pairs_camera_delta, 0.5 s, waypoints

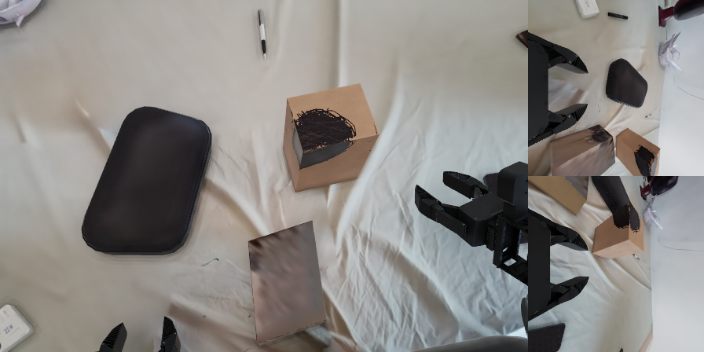R 304 17 815, -42 -44 80, 89 -37 26, 59. L -196 248 745, -5 -48 88, 99 -15 -2, 69. Camera 904, 0 -38 -92

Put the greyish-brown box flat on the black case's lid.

R: position x=-33 y=+42 z=-1 rotation rx=-12.8 ry=-12.1 rz=+11.3 grip=-55 | L: position x=+28 y=-9 z=+12 rotation rx=-1.9 ry=+10.9 rz=-15.5 grip=-3
